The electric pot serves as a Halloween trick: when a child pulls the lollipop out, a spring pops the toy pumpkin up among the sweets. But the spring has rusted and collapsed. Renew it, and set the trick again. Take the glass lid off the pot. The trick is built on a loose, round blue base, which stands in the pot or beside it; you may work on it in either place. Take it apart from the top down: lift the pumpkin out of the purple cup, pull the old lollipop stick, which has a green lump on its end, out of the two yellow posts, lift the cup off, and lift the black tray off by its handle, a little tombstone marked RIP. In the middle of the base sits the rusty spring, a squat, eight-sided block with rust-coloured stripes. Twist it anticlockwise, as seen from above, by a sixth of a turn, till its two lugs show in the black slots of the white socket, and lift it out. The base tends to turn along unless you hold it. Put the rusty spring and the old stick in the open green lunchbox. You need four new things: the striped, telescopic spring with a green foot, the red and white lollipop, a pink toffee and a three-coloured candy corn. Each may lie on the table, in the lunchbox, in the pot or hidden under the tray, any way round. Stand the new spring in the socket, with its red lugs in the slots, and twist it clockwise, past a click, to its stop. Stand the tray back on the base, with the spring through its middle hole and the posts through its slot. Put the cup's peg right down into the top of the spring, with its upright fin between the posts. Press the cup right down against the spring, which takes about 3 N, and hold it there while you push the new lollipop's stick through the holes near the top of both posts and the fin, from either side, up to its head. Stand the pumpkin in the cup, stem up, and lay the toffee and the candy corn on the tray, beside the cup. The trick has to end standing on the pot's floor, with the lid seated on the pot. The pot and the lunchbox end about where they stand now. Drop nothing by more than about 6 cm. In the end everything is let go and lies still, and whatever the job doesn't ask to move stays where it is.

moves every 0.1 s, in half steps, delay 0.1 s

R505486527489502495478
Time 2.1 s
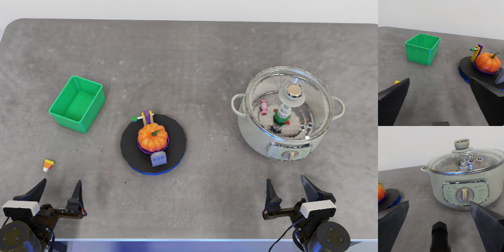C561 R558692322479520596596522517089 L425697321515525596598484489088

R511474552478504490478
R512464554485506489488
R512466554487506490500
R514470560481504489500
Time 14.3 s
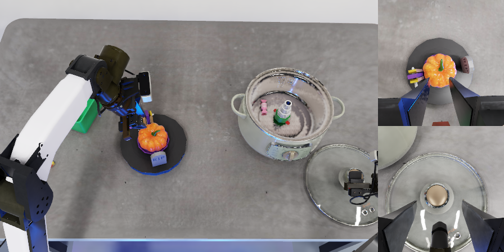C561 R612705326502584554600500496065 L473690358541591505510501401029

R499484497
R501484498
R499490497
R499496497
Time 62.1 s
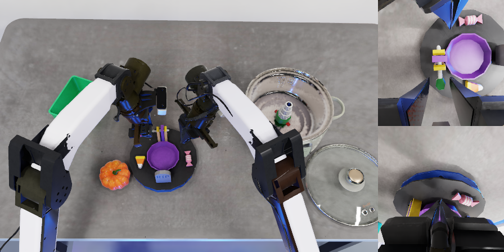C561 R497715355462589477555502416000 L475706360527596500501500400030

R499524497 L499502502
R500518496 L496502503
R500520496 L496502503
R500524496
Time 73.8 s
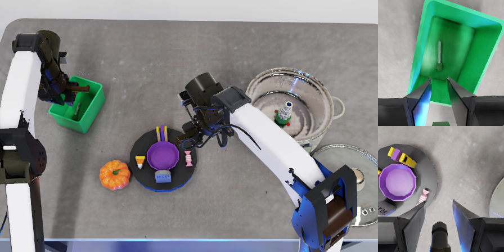C561 R509695353483595525586502550038 L416706381503600504600497492023

R481496518515472511500 L500464509513500501500
R478494519518466513500 L500494504
R474492519519462516500
R471492520521460516500
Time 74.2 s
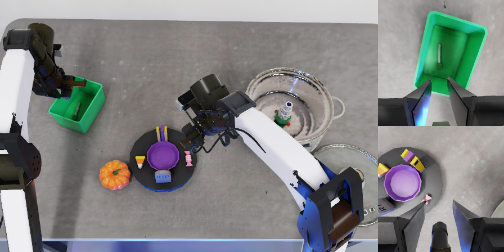C561 R506696354473592528575503566038 L416699382503599512600498492023

R471492520519460516500
R470490521519460516500
R474492519515460520500
R475496515512460521500
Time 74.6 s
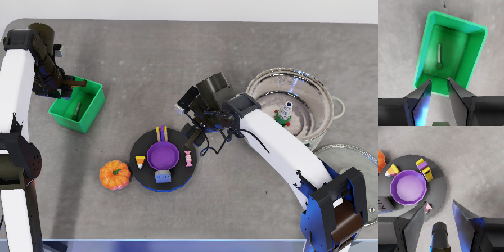C561 R502695357458586528556501583038 L416699382503599511600498492023

R479498512510460522500
R475496511508458521500
R477494511507458523500
R477496507507458523500
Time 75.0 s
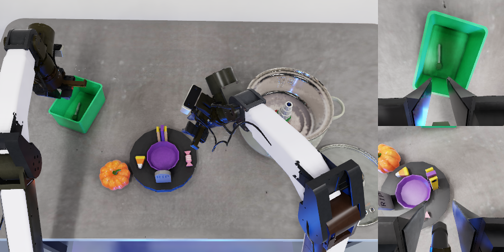C561 R499694359442579519535503594038 L416699382503599511600498491023

R480498506508460521500
R480498506508462521500
R485498504506474516500
R486498502504474515500
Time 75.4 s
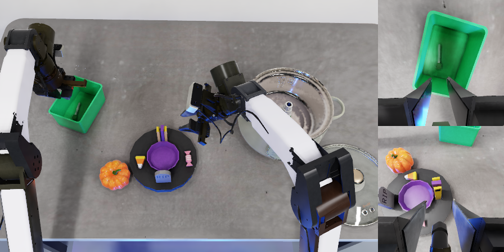C561 R496694360430571507512502599038 L416699382503599511600498491023

R483496503505470518500
R488500503502474514500
R494500499500486509500
R495500497500494504500
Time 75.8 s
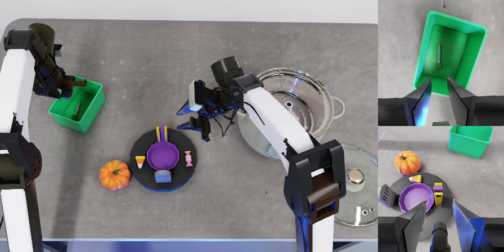C561 R494694361425566498497500600038 L416699382503599511600498491023

R496500500
hold
hold
hold
hold
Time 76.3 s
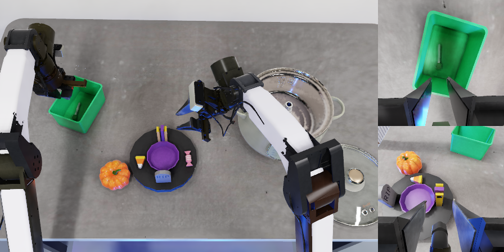C561 R494694360424565497496500600038 L416699382503599511600498491023

hold
hold
hold
hold
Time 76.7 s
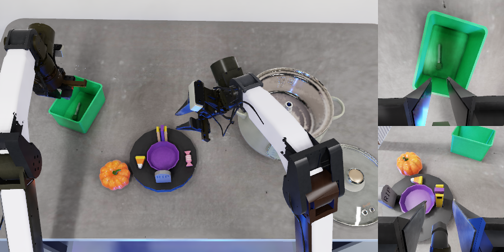C561 R493694360424564496495500600038 L416699382503599511600498491023

R482512496499502502500
R467522491499504502500
R470520493
R472516498500504500500
R479518501
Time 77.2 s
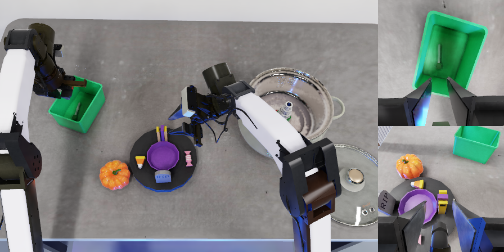C561 R488697359422563496495500600038 L416699382503599511600498491023

R480520500
R487512500
R490510502
R490512502
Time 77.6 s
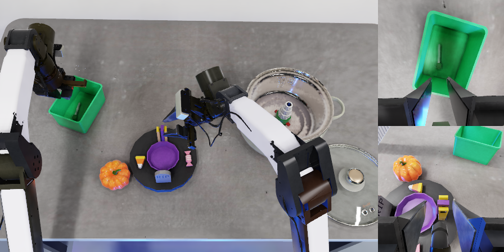C561 R485699358422563497496500600038 L416699382503599511600498491023

R488514501
R488514501
R492512503
R492512503
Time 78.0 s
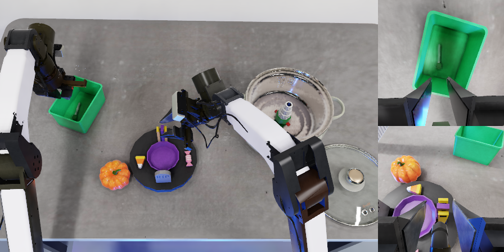C561 R483701358422563497496500600038 L416699382503599511600498491023

R493512501
R495508502
R499504502
R501504503499504497462
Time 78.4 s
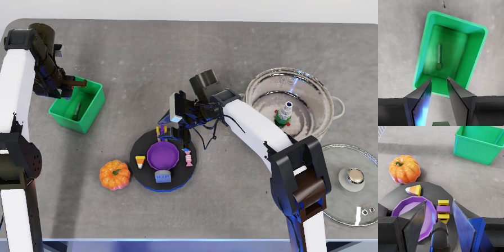C561 R481702358422563497496500600038 L416699382503599511600498491023

R501504503499504497462
R502504501499502497477
R501502498498502499482
R501502498498502499482
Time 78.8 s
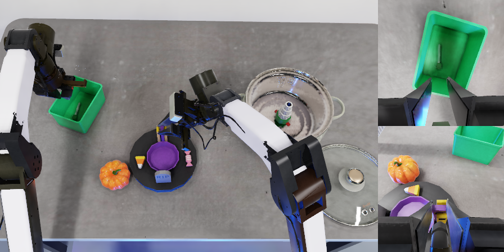C561 R481702359422563498497500600019 L416699382503599511600498491023

R501502498500502500482
hold
hold
hold
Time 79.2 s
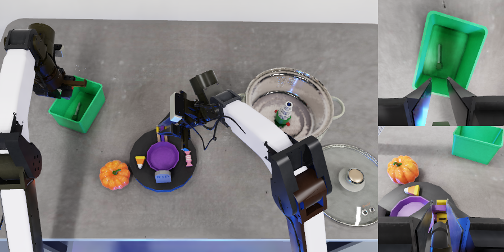C561 R482703359422563498498500600019 L416699382503599511600498491023

hold
R502478501
R502452501
R500430500
R498420499
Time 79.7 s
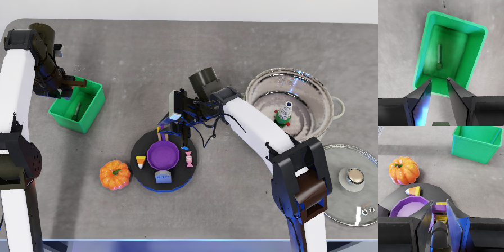C561 R482699359423564498499501600019 L416699382503599511600498491023

R499422497
R497426496
R513444486497496496490
R531464477493496490490
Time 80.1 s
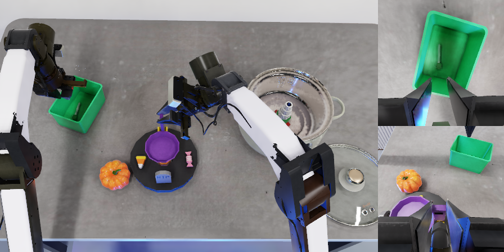C561 R482686359424565498499501600019 L416699382503599511600498491023

R549492466490496484490
R559510463491496482490
R560516462491494482490
R559518463491494482490
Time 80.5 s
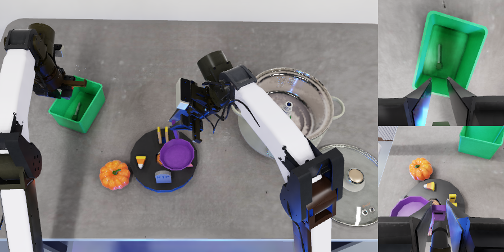C561 R492687352432573492498509600019 L416699382503599511600498491023

R560518462491494482490
R560518462491494482490
R538508476493496490490
R536510475495496491490
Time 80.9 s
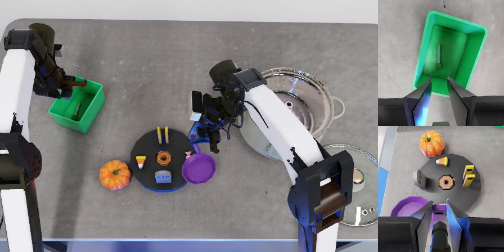C561 R503692345444581484498518598019 L416699382503599511600498491023

R546514468494496489490
R557520463492496483490
R537510477494496489490
R534514478494496489490
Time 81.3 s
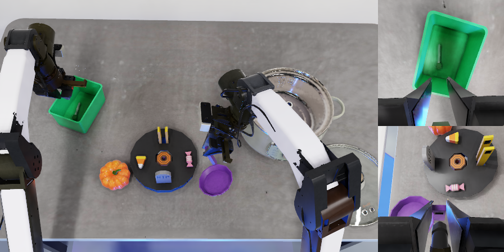C561 R512696339453586479498523597019 L416699382503599511600498491023

R541520473492496488490
R547524471492498485490
R525508483496498494490
R508514493
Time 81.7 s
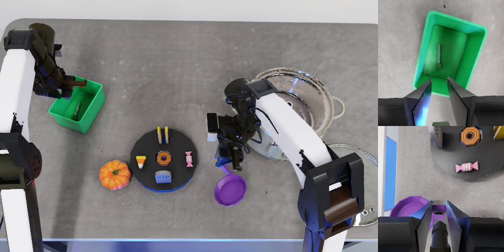C561 R520701334463589473500529596019 L416699382503599511600498491023

R501522498
R501524503504500506490
R497510505504500506490
R495508506504500506490
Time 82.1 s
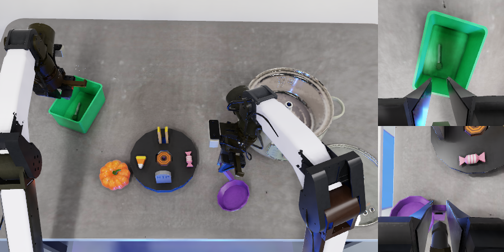C561 R522706333464589472500530596019 L416699382503599511600498491023

R495508506504500506490
R496510505
R495510506
R493510506
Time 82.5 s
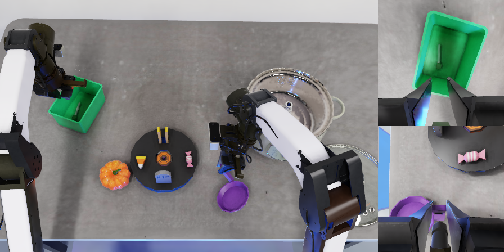C561 R522709333464589473500529596019 L416699382503599511600498491023

R494506504
R494504504
R494504504
R494502504
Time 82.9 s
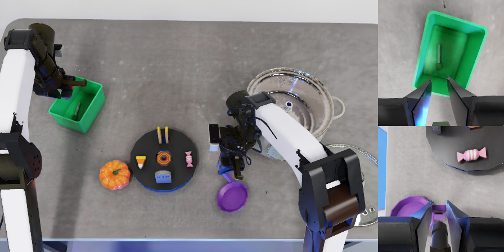C561 R522711333464589474500528596019 L416699382503599511600498491023

R494498504
R494496504500498504520
R494496504500498504520
R495496502500500504515
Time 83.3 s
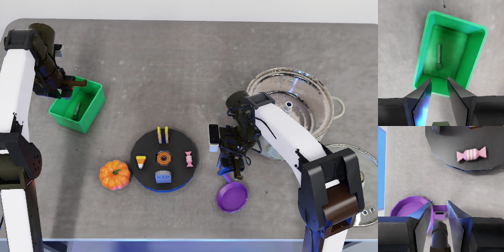C561 R522712333464589473499528596029 L416699382503599511600498491023

R496496500
R495496502
R496496503
R498496504
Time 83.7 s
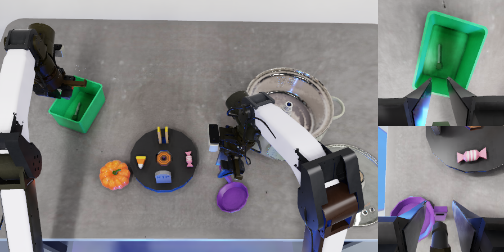C561 R521712333463589473499529596038 L416699382503599511600498491023

hold
hold
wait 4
R508478506
R518456513
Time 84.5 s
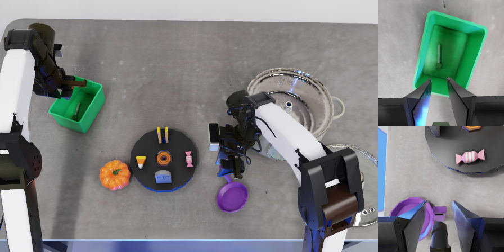C561 R521711334462589474499528596038 L416699382503599511600498491023

R515442511503498499500
R507440503
R473458492507498499500
R445480481513498500500
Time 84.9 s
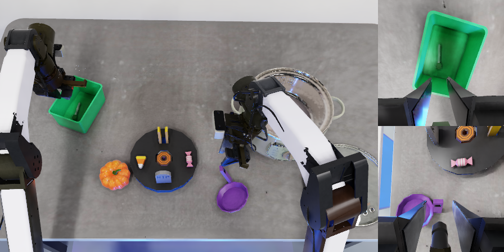C561 R522700337461589476498525597038 L416699382503599511600498491023

R426490479517498501500
R452494493513502501500
R457496498513504500500
R444494492513502500500
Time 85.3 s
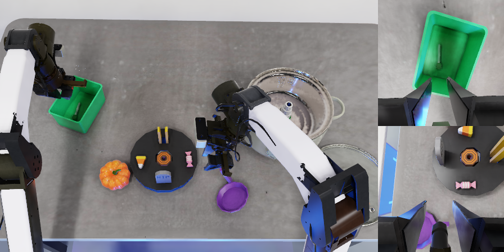C561 R511698333460590482495517598038 L416699382503599511600498491023

R429490487517500501500
R452494495513502501500
R462496500511504501500
R465496499512504499500
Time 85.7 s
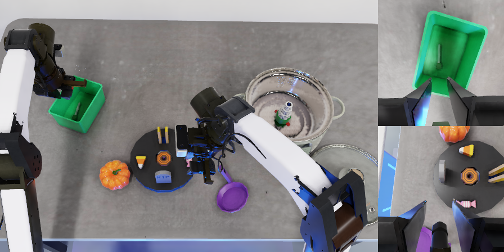C561 R501696330458590489494510599038 L416699382503599511600498491023

R464496497511502501500
R470496497509502500500
R479498501509502500500
R481498502507502499500
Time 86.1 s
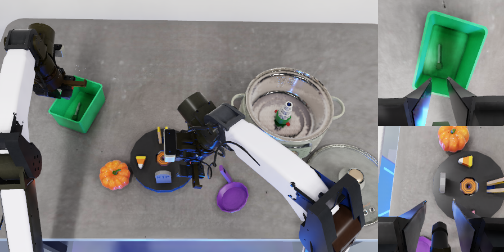C561 R494695329458590493493505600038 L416699382503599511600498491023

R483496503506502501500
R483496503506502501500
R484498501507502499500
R484498501507504499500
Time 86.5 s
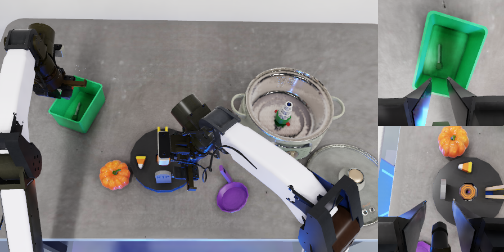C561 R491695328457590495493502600038 L416699382503599511600498491023

R489500504504504500500
R495500506
R499500506
R499500506
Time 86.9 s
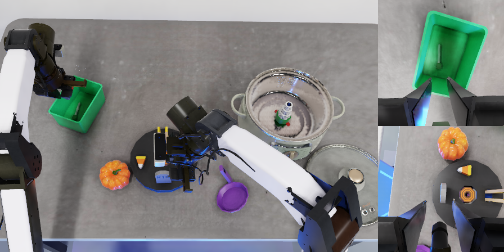C561 R490695328457590497494501600038 L416699382503599511600498491023

R499500506
R499500506
R500500504
hold
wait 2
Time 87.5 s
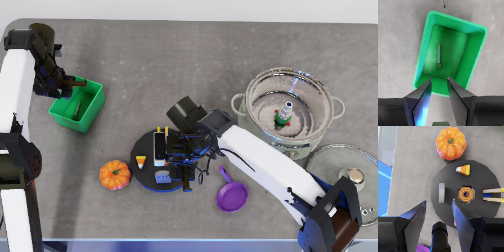C561 R490695328457590498494500600038 L416699382503599511600498491023

hold
R491522500
R483542499497502501500
R485536500
R487530500
R485526500
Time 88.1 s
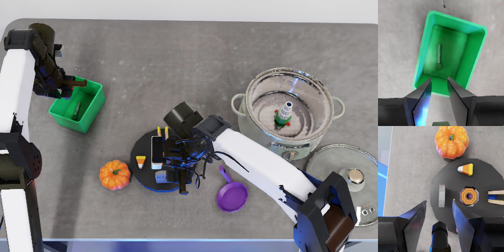C561 R488700328457590498496501600038 L416699382503599511600498491023

R487530499
R492518498
R491514500
R491516500
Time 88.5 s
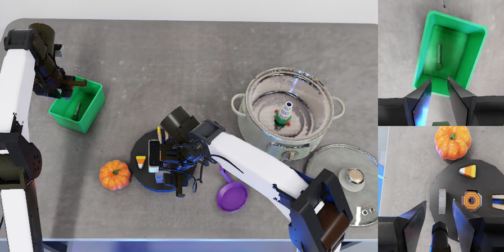C561 R486704328457590498496501600038 L416699382503599511600498491023

R492520498
R492518498
R494514499
R495512497
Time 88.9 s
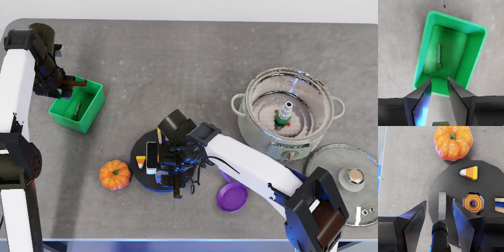C561 R484707328457590498496501600038 L416699382503599511600498491023

R496512498
R496510498
R498506499
R498504499498500499463
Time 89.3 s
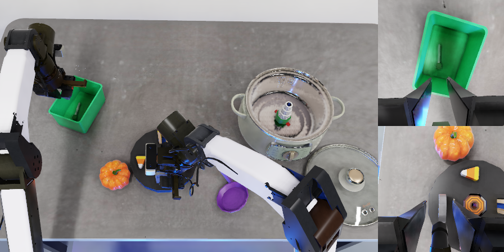C561 R484708328457590498496500600038 L416699382503599511600498491023

R500504500498500499463
R501504498498500499478
R502504496498500499491
R502504496498500499491
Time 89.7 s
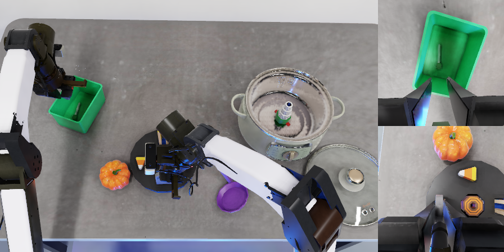C561 R483708328457590498496500600010 L416699382503599511600498491023

R502504496498500499491
R502504496
R502504496
R502504496
R502502496
R499502497
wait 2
R501478498
R501452498
R501434498
R496422503
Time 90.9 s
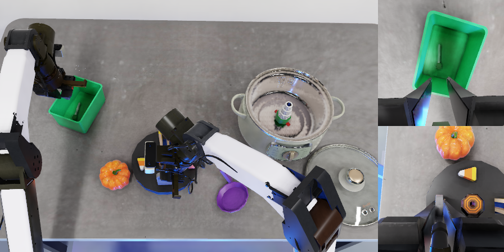C561 R484705327459591496496503600010 L416699382503599511600498491023

R496418505505498504491
R496418505505498504491
R497418505505498504491
R499418506505498504491
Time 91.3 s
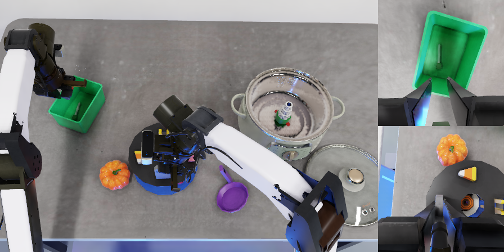C561 R484692328459591495496503600010 L416699382503599511600498491023

R505442536505510504491
R510466564505522503491
R511484558506520501491
R510486560506520501491
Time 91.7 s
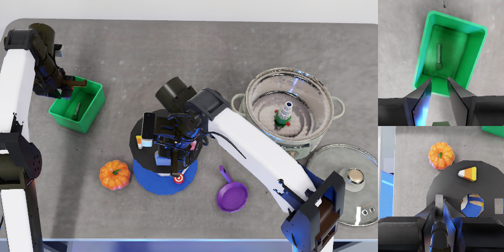C561 R485685334458591499504503600010 L416699382503599511600498491023

R510484573505524503491
R513486581507526503491
R516486580508526502491
R513486581508526502491
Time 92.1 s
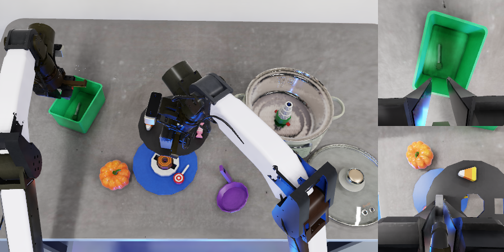C561 R488685346459591505519504598010 L416699382503599511600498491023

R512486578508524502491
R515496577506526501491
R514502579506526501491
R514504575507524499491
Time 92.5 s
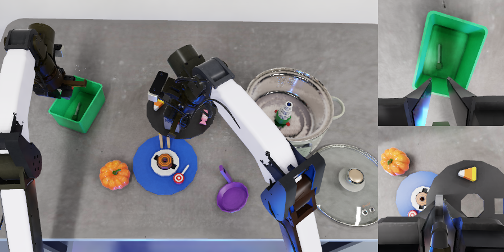C561 R490685359460591512535503594010 L416699382503599511600498491023

R513516568507526499491
R510528564508526502491
R505532564510526502491
R504534568511526501491
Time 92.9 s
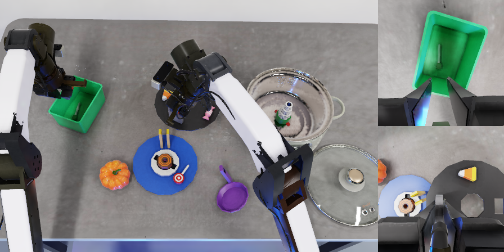C561 R492692370464592517549504587010 L416699382503599511600498491023

R503538565511526501491
R503524550511518501491
R503522537510508502491
R501524527510502502491
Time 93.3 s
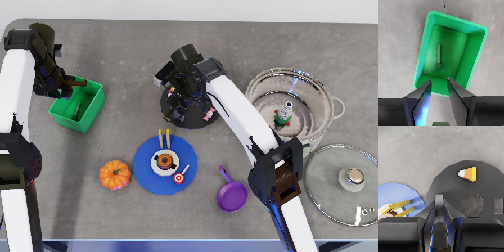C561 R493702377467592521560503580010 L416699382503599511600498491023

R499530522510502502491
R497526521512500503491
R495508520512500503491
R499506513506500501491
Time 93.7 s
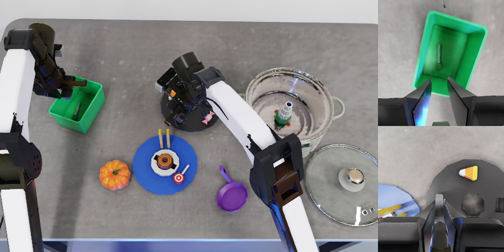C561 R492709379467591524561501579010 L416699382503599511600498491023

R500502509
R501502507
R501502507504500500526
R501502507504500500526
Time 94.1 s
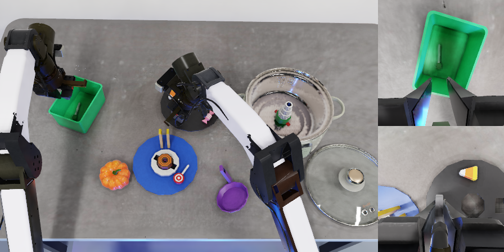C561 R492710379466591525561501579013 L416699382503599511600498491023

R500498509504500500519
R499488513506500501500
R499492511
R502498505
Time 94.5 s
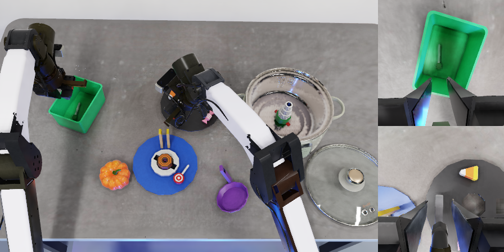C561 R492710379466591525561501579035 L416699382503599511600498491023

R503500504
L525502483503508499531
L552506469503516499531
L557500476507518499518
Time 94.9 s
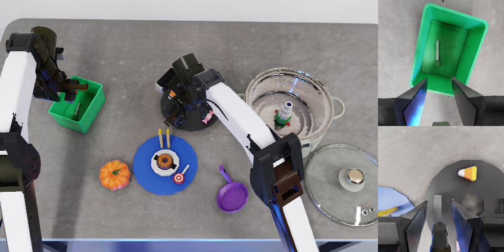C561 R493710380467591526561500579035 L418701379503599510599498489043

R505482498 L558498479509518500500
R510470493 L557502472507518499500
R515460487 L565500469507522499500
R509470491 L541498484507514499500
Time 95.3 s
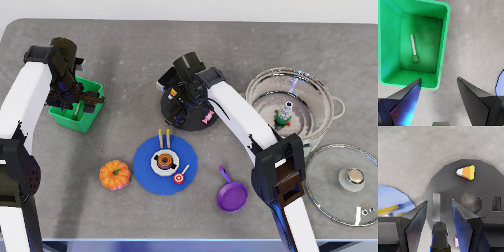C561 R494707379467591526562500579035 L430701372505599512597498477053

R510470489 L542498482507512499500
R514466484 L550500473507514499500
R518454484 L569500466505518498500
R511466490 L543498483504512500500
